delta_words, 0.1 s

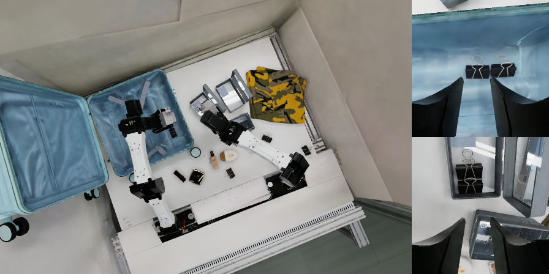R 50 949 148, -24 85 47, 78 -13 62, 38. L -193 946 148, 62 74 26, 30 8 -95, 39. Camera 1061, 0 100 8, 100 0 0

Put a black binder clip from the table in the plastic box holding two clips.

R right 52 up 17 near 24 tipaway 2 cw 13 tipleft 2 open 15 L open 1
